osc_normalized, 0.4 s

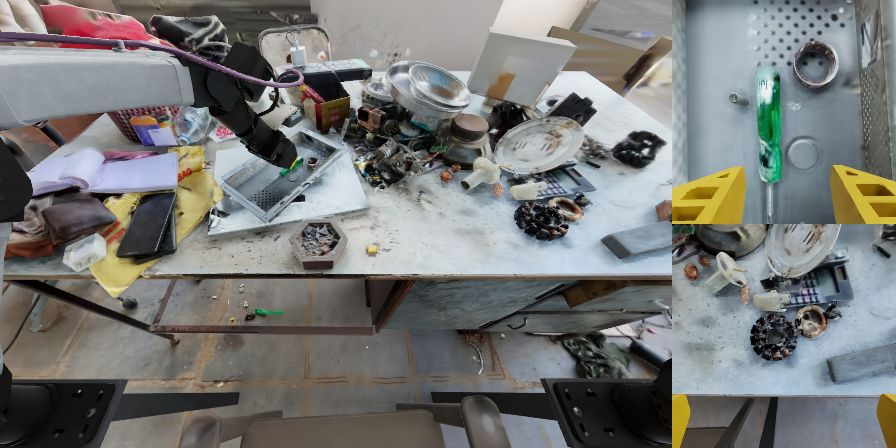R 280 -478 312, 51 0 -86, 1 -100 0, 93. L 475 121 69, 33 -34 -88, -62 -78 7, 40. Camera 23 -3 440, 58 0 -82, 0 -100 0

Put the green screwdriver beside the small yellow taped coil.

[0.000, 0.000, 0.000, 0.000, 0.000, 0.000, -1.00, -0.003, 0.000, -0.007, 0.003, 0.003, 0.000, 0.11]
